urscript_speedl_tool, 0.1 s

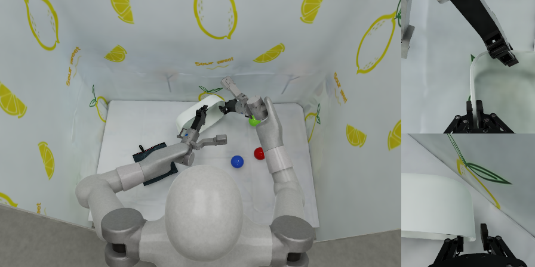R 102 1167 654, -45 76 47, 73 1 68, 24. L 15 1101 605, 37 13 92, 14 97 -19, 5. Camera 1288, 0 92 40, 100 1 0

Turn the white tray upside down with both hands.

speedl(in_tool([0.004, 0.002, 0.001, 0.00, 0.00, 0.00]), a=5) # right
rq_move(255) # right
speedl(in_tool([0.000, 0.000, 0.000, 0.00, 0.00, 0.00]), a=5) # left
rq_move(255) # left
